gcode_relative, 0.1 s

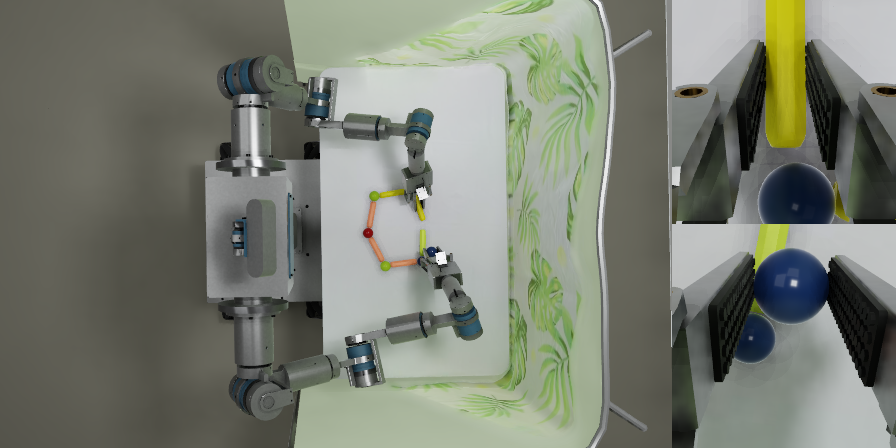R 504 -64 82, -4 34 -94, 99 14 1, 33. L 475 81 22, 15 -45 -88, -95 -32 0, 18. Camera 163 26 1991, 2 0 -100, 100 -2 2

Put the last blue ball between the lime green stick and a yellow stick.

T1 G91 G1 X0.0 Y0.0 Z0.0 A0.0 B0.0 C0.0 S22.5
T2 G91 G1 X-0.7 Y0.0 Z-1.2 A0.1 B-0.1 C0.0 S5.9
